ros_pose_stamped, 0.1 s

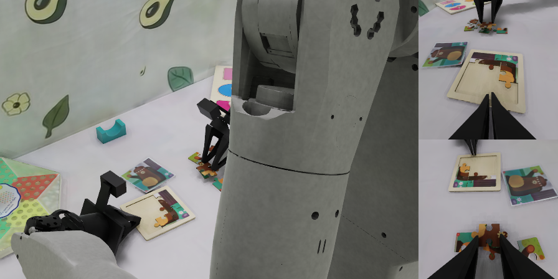R 413 -5 32, -2 73 -69, 100 -5 -9, 28. L 382 206 17, 12 -89 -45, -99 -13 -1, 3. Camera -329 611 823, 61 -51 -61, -64 -77 0
right_pose: {position: {x: 0.4126, y: -0.0052, z: 0.0322}, orientation: {x: -0.677, y: -0.621, z: -0.258, w: 0.301}}
right_gripper: {position: 0.0282}
left_pose: {position: {x: 0.3823, y: 0.2063, z: 0.0173}, orientation: {x: 0.636, y: -0.566, z: 0.398, w: 0.342}}
left_gripper: {position: 0.0034}

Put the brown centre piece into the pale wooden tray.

right_pose: {position: {x: 0.4104, y: 0.0396, z: 0.0375}, orientation: {x: -0.676, y: -0.619, z: -0.264, w: 0.301}}
right_gripper: {position: 0.0244}
left_gripper: {position: 0.0037}
